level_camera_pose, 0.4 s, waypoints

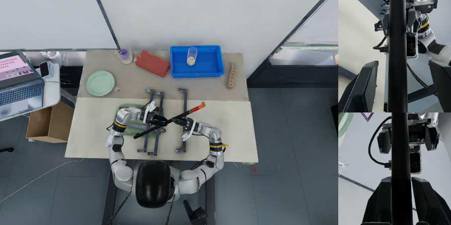R 27 802 218, -95 -5 31, -14 -83 -54, 19. L -16 806 206, 96 15 -22, -4 -74 -67, 49. Camera 1030, 0 95 30, 100 0 0
R507701305405495531486417446019 L496702302596515478496426433049

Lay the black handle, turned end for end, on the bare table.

R520707302417500556486403480000 L485701308598520500513436425050
